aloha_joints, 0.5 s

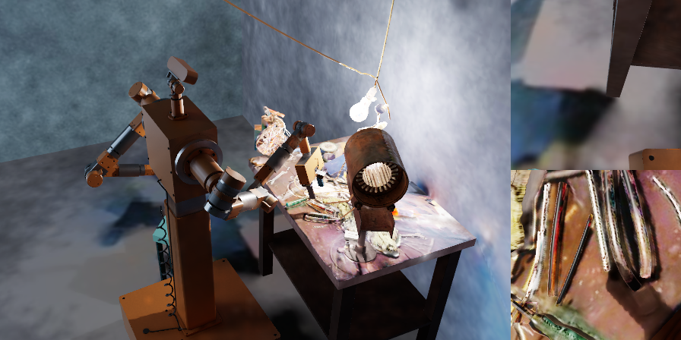R joints 145 -121 -87 -68 -43 115 56, 523 -118 121, 18 -27 -95, -82 -57 1, 88. L joints -38 -91 102 -129 23 30 -17, 264 389 -83, 76 0 -65, 0 -100 0, 88. Torso joints 98. Base. Camera -540 -1548 1426, 39 73 -56, 88 -48 0
[-0.668, -1.585, 1.775, -2.253, 0.402, 0.523, -0.298, 1.00, 2.538, -2.117, -1.515, -1.182, -0.758, 2.009, 0.978, 1.00, 0.098, 0.000, 0.000, 0.000]

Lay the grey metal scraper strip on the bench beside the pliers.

[-0.668, -1.585, 1.775, -2.253, 0.402, 0.523, -0.298, 1.00, 2.538, -2.117, -1.514, -1.182, -0.758, 2.009, 0.978, 1.00, 0.098, 0.024, 0.007, 0.005]
